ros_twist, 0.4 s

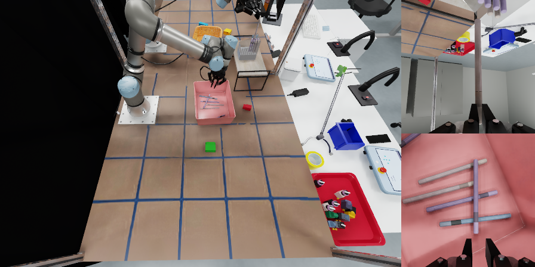R 509 -239 98, -28 -17 -95, -92 35 20, 17. L 768 -8 425, 46 -82 -34, 87 49 1, 7. Camera 420 -1111 979, 0 49 -87, 100 -1 -1

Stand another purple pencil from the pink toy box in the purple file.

right_twist: {linear: {x: -0.031, y: -0.018, z: -0.096}, angular: {x: 0.00, y: 0.00, z: 0.00}}
right_gripper: {position: 0.017}
left_twist: {linear: {x: 0.011, y: 0.008, z: -0.155}, angular: {x: 0.00, y: 0.00, z: 0.00}}
left_gripper: {position: 0.000}
